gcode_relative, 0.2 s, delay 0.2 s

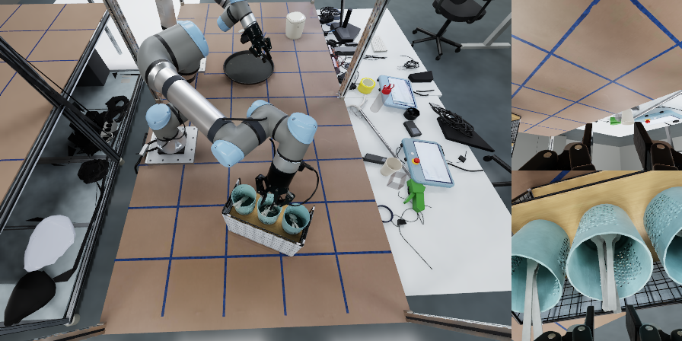R 479 -847 316, -26 -33 -91, 80 -60 -1, 32. L 530 -3 269, 48 -56 -67, 76 65 0, 40. Camera 427 -1104 1022, 2 48 -88, 100 -4 0

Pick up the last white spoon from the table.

T1 G91 G1 X1.7 Y2.0 Z7.4 A0.0 B0.0 C0.0 S40.0
T2 G91 G1 X0.0 Y0.0 Z0.0 A0.0 B0.0 C0.0 S40.4
